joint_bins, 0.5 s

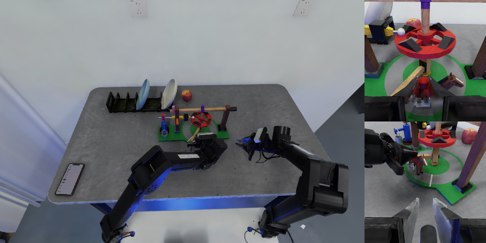R joints -15 87 46 -16 -57 -54, 348 -247 109, 49 73 -47, 83 -56 0, 21. L joints -57 129 85 9 -55 -29, 414 -82 83, 94 5 -35, 5 -100 0, 14. Camera -106 49 832, 63 -3 -78, -4 -100 1

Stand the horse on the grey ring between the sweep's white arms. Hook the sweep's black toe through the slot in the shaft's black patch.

128 128 128 128 128 128 58 128 132 126 134 128 128 0
